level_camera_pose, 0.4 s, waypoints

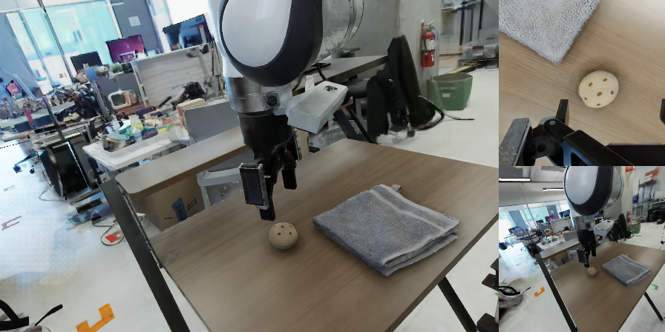R -3 269 439, 0 100 2, -48 2 -88, 88. Camera 358, -8 40 91, 98 20 0
R499567360500600502452502412088

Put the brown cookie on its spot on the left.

R498568362500600499457499410088
